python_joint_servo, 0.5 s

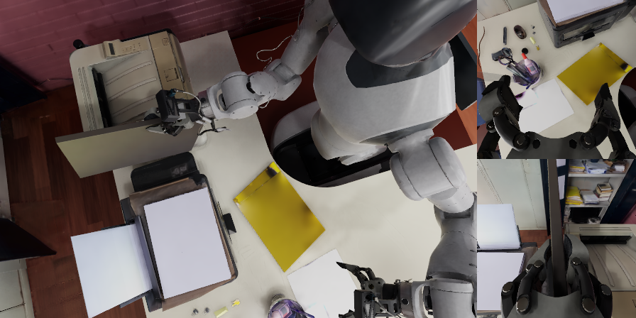R joints -55 -98 65 -113 -113 21 65, 567 -107 450, 98 -8 -16, -8 -100 2, 17. L joints 121 -64 -164 -129 -2 -41 -82, 253 449 353, 75 -29 -60, -38 -92 -2, 114. Camera 439 215 1193, -8 -21 -98, -94 35 0
right.servo_j([-0.952, -1.704, 1.141, -1.974, -1.966, 0.360, 1.128])
right.gripper.move(0.017)
left.servo_j([2.108, -1.120, -2.858, -2.258, -0.032, -0.709, -1.428])
left.gripper.move(0.114)

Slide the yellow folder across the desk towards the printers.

right.servo_j([-0.915, -1.698, 1.182, -1.932, -1.959, 0.361, 1.193])
right.gripper.move(0.000)
left.servo_j([2.195, -1.125, -2.784, -2.305, 0.132, -0.655, -1.311])
left.gripper.move(0.079)
